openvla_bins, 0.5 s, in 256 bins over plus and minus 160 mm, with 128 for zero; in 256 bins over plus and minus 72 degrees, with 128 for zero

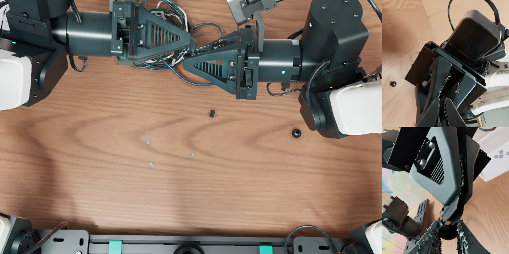R 2 -88 553, -100 -4 7, 8 -58 81, 14. L -12 -116 541, 99 4 11, 11 4 -99, 6. Camera 685, -1 -32 -95

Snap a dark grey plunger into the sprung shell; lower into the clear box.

128 128 128 128 128 128 20 129 130 130 128 128 128 0
